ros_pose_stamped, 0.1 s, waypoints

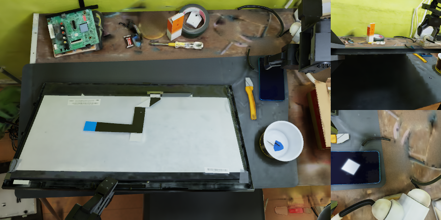R 456 -148 104, 15 -1 -99, -7 -100 0, 92. L 130 318 179, 78 -44 -45, -48 3 -87, 10. Camera 145 202 867, 23 -2 -97, 0 -100 2
right_pose: {position: {x: 0.4561, y: -0.1477, z: 0.1039}, orientation: {x: 0.997, y: -0.035, z: 0.074, w: 0.003}}
right_gripper: {position: 0.0916}
left_pose: {position: {x: 0.1296, y: 0.3182, z: 0.1792}, orientation: {x: -0.505, y: 0.684, z: -0.480, w: 0.216}}
left_gripper: {position: 0.0103}

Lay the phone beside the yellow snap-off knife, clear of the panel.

right_pose: {position: {x: 0.4568, y: -0.1491, z: 0.1045}, orientation: {x: 0.997, y: -0.034, z: 0.075, w: 0.006}}
right_gripper: {position: 0.0920}
left_pose: {position: {x: 0.1028, y: 0.3121, z: 0.1226}, orientation: {x: -0.467, y: 0.657, z: -0.529, w: 0.264}}
left_gripper: {position: 0.0000}
